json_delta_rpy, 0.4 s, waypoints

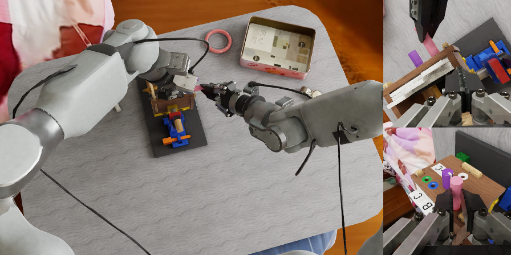R 566 -94 167, 69 48 -55, -63 3 -77, 13. L 553 -28 191, 1 -27 -96, -86 48 -14, 0. Camera 106 63 1254, 31 -9 -95, -26 -97 0

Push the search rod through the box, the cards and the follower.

{"right": {"position": {"x": 0.0, "y": -0.5, "z": 0.2}, "rotation": {"roll": 0.0, "pitch": 0.0, "yaw": 0.1}, "grip": 0.23}, "left": {"position": {"x": -1.8, "y": 1.1, "z": -2.9}, "rotation": {"roll": 0.3, "pitch": 0.3, "yaw": -0.1}}}
